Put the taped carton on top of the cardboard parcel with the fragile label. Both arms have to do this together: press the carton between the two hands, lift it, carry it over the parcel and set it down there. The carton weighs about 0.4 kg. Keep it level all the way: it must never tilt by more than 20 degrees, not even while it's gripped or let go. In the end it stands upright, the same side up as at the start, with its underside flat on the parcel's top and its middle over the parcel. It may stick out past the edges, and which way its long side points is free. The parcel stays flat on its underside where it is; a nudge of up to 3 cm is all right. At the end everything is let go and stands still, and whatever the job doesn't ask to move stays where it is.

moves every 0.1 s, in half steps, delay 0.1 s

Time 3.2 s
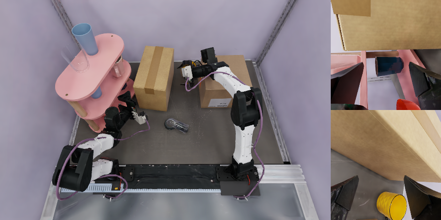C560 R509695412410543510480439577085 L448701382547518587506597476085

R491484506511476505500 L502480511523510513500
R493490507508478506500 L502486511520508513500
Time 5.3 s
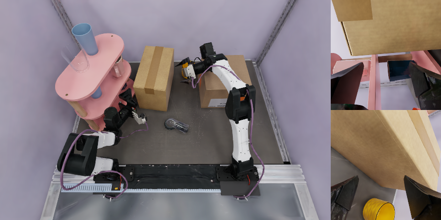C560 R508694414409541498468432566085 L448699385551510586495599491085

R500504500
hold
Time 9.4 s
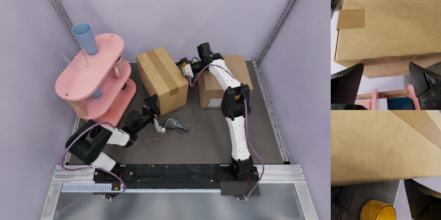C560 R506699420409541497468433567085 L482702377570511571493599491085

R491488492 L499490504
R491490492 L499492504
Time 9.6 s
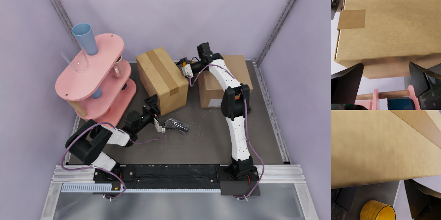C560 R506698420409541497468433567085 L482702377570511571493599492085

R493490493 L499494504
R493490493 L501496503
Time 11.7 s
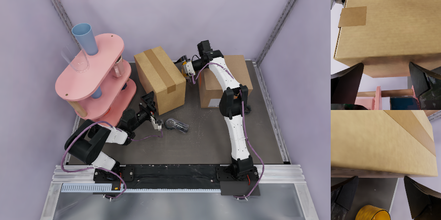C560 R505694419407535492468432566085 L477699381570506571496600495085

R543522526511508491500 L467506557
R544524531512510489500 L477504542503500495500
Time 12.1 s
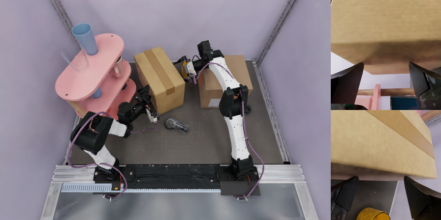C560 R504693417406534490468431565085 L472699391569503572498600498085

R544526531513512487500 L485514523
R542526530512512486500 L484514521495496497500
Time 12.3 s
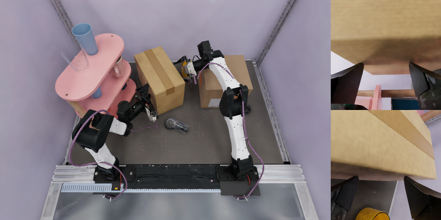C560 R505694418406533490468430564085 L471699393570502571498600499085

R536512529512510486500 L487520516494496498500
R530502527513510487500 L486522514492496497500
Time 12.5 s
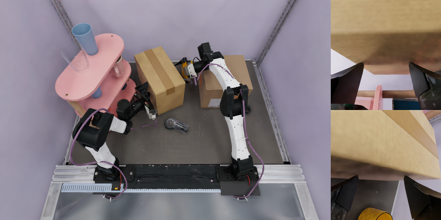C560 R505696418406533490468430564085 L470698395570501571499600500085

R526502522512510486500 L485522516492496497500
R519502518508508488500 L483522518492496497500
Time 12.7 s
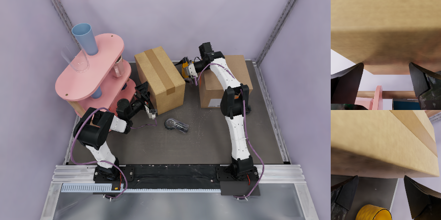C560 R507696419407535492468429563085 L470698396570500571499600500085

R509498508506506492500 L487522513492496497500
R502496504503502495500 L489520505492496497500
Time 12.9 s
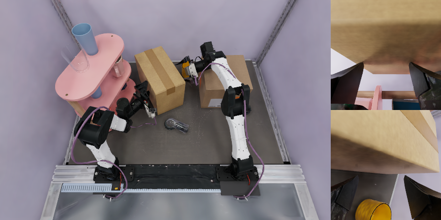C560 R509697421408538495467429562085 L469698397570500571499600500085

R499496502 L492520502492496497500
L491520499492494497500
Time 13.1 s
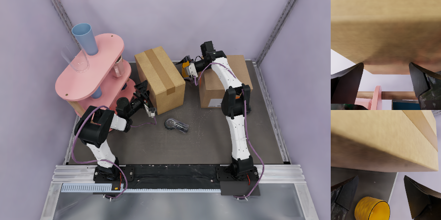C560 R509697421408539496467428561085 L469698398570500571500600500085

R497500498 L491520499493494500500
R497498498 L491520499493494500500
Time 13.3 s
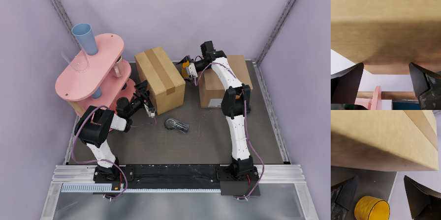C560 R510697421408540496467428561085 L469698398570500571500600500085

R498500496 L491520499493494500500
R498502496 L491520499493496500500
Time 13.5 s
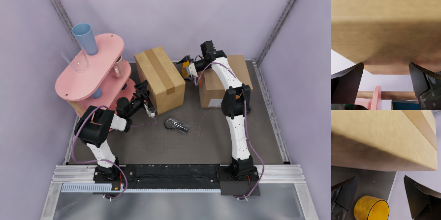C560 R510696421408540497467428561085 L469698398570500571500600500085

R498506496 L494518498493496500500
R499506497 L494518498493498500500
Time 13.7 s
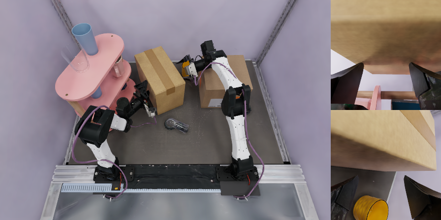C560 R510696421408540497467428561085 L469698398570500571500600500085

R499506497 L495516497494498501500
R499506497 L496514495
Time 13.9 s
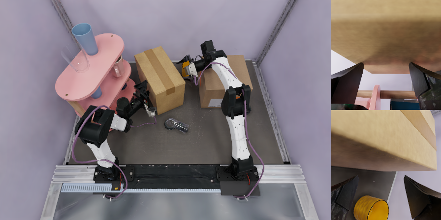C560 R510696421408540497467428561085 L469699398570500572501600499085

R498504499 L498512496
R498504499 L499508497
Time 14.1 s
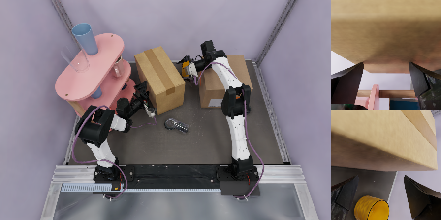C560 R510696421408540496467428561085 L469700398569501572501600498085

R498504499 L500504500
R498504499
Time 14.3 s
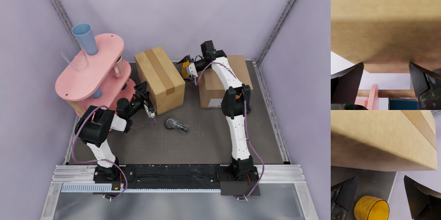C560 R510696421408540496467428561085 L469700398569501572501600498085

R498504499
R500504500
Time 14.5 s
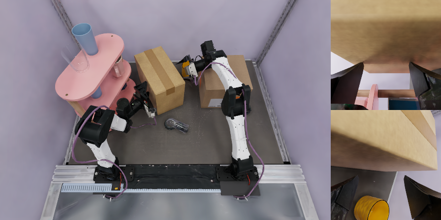C560 R510696421408540496467428561085 L469700398569502572500600497085

R500504500
R500504500
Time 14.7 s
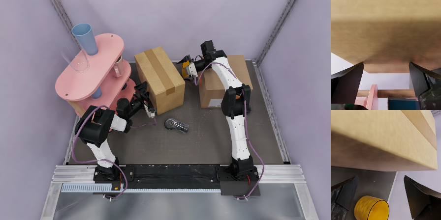C560 R510696421408540496467428561085 L469701398569502572500600497085

R498504499
R498504499
R498504499
R500504500
R500504500
R483516496496504499500 L494500513
R470526495494510498500 L489500524
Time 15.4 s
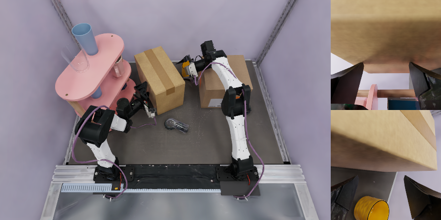C560 R509696421408539496467428561085 L469701398569502572500600497085

R472522496494510498500 L489498524
R469492499503508499500 L499494523
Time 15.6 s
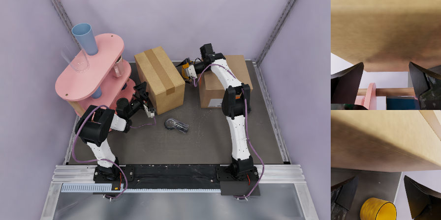C560 R509702420408539495468432566085 L467702399568504573500600495085

R471466505512506501500 L513490516506504499500
R472474496508502498500 L524488511506506499500
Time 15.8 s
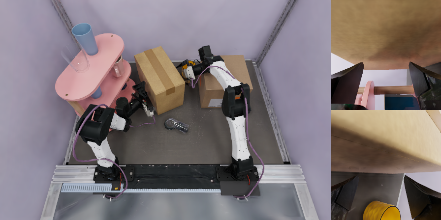C560 R507703420408539496469432567085 L466703400567504574500600495085

R474476492507500500500 L526484508507508500500
R474472492507500500500 L527476506508508498500
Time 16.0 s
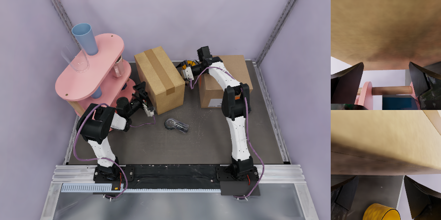C560 R505703419408538496469432567085 L466705401567505574499600493085

R477474492507500500500 L530472505511510498500
R482472491 L527472503508510498500
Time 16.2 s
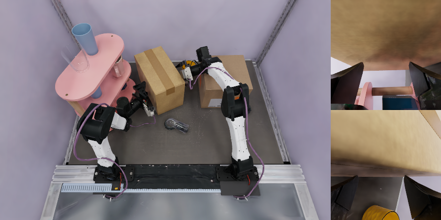C560 R504703419407538496469432566085 L466704401567505574500600494085

R486466493 L521470504508508498500
R491462496507502497500 L516464506508506498500
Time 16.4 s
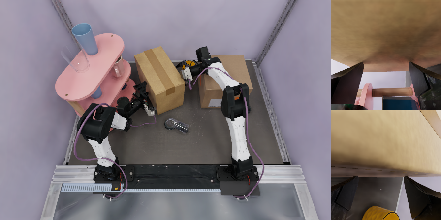C560 R504703419407538496469432566085 L467705401568505573500600494085

R494460501507504497500 L513460506508504498500
R494458501507504497500 L513460506508504498500
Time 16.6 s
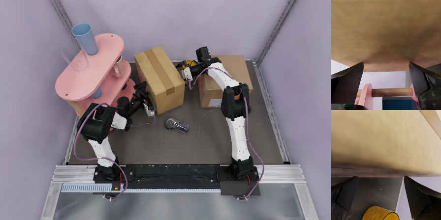C560 R504703419407538496469432566085 L467705401568505573499600493085

R494460501507502497500 L514458504511504498500
R493460500507502497500 L513454506511504498500
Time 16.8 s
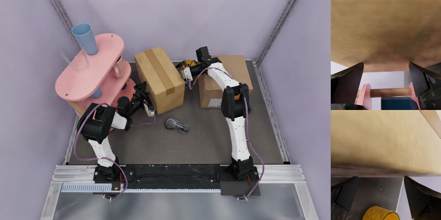C560 R504703419407538496469432566085 L467706401568507573499600492085

R494460501507502497500 L513452506514504497500
R493462500507502497500 L513452506514504497500
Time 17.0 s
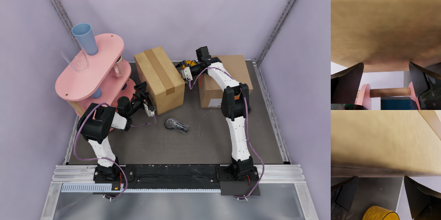C560 R504703419407538496469432567085 L467706401568507573499600492085

R493462500507502497500 L513452506514504497500
R493466500507502497500 L514454504514504497500
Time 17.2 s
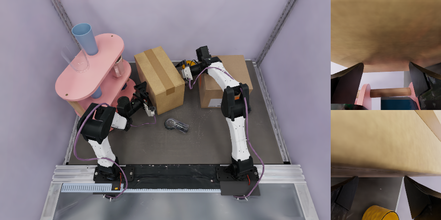C560 R504702419408538496469432567085 L467705401568507573499600492085

R494470498506502499500 L512458503511504498500
R492476497 L510472499508504498500
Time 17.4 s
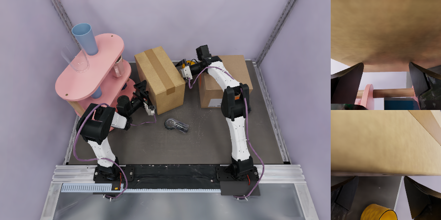C560 R504701419408539497469432566085 L467702402568504573500600494085

R492482497 L509486497506504499500
R492490497 L509496497
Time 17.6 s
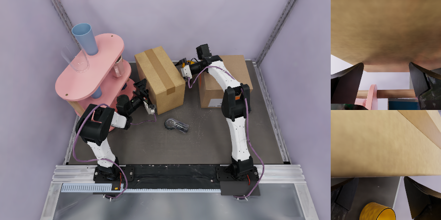C560 R504699419408540499469432566085 L467700402568503573500600496085

R492498497 L508496498
R494500498 L507496497
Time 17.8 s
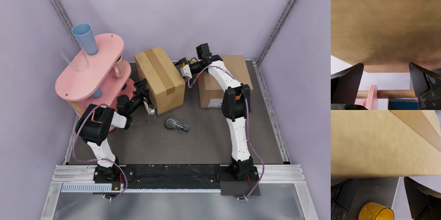C560 R504698419408540499469431566085 L468700402568503573500600496085

R496500499 L506496499
L504498498
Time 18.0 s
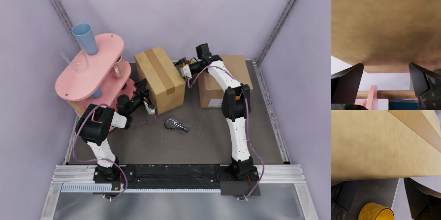C560 R504698419408540499469431566085 L468700402568503573500600496085

L504498498
hold
hold
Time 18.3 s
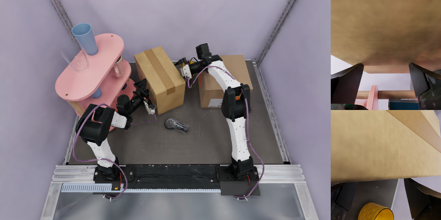C560 R504698419408540499469431565085 L468700402568502573500600497085

hold
R498502496
